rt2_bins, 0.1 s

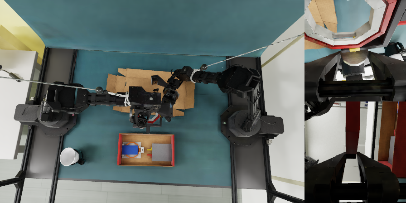R 12 -65 156, -93 37 3, -2 4 -100, 15. L 3 68 171, -10 48 -87, -99 1 12, 46. Camera -151 -23 1026, 24 1 -97, 5 -100 0

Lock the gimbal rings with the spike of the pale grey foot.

0 128 129 128 128 128 128 255 128 124 128 129 128 128 255
